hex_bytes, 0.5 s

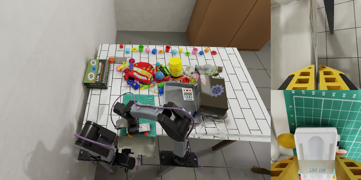R 0 918 330, 8 100 -4, -6 4 100, 46. L -3 1017 184, 52 83 21, -4 27 -96, 2. Camera 946, 1 83 55, 100 -1 0

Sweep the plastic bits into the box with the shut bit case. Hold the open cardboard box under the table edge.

7EC64B7477C27E386DFFF800800800800800800FCA
